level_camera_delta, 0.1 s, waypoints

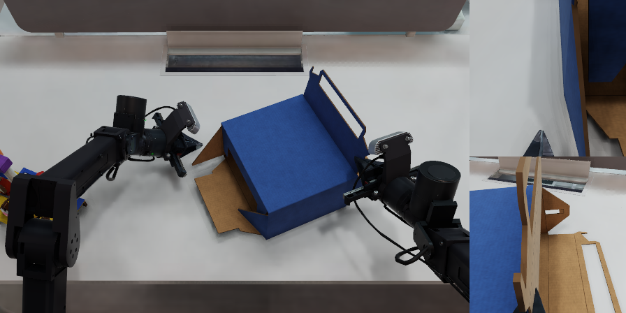R 233 709 435, -40 39 83, 91 9 40, 2. L -90 821 548, 74 58 33, 40 1 -92, 0. Camera 867, -1 85 53, 100 1 0

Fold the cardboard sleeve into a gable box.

R500500500500499500498 L515499475499500500500
